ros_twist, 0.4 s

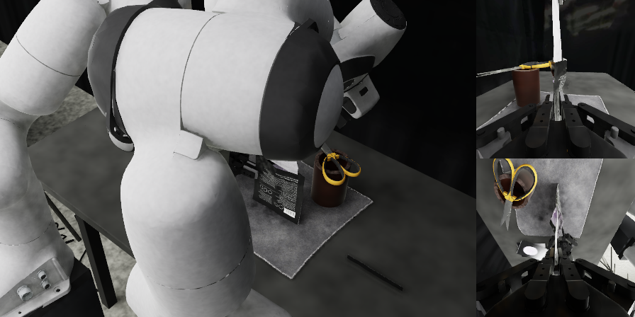R 455 -32 272, 1 47 -88, -100 0 -1, 5. L 445 54 92, 18 -98 -7, -98 -18 0, 7. Camera -252 -496 941, 56 48 -68, 65 -76 0

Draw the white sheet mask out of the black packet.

right_twist: {linear: {x: -0.008, y: -0.052, z: 0.147}, angular: {x: -0.16, y: -0.04, z: -0.01}}
right_gripper: {position: 0.000}
left_twist: {linear: {x: 0.000, y: 0.001, z: 0.017}, angular: {x: 0.00, y: 0.00, z: 0.00}}
left_gripper: {position: 0.000}
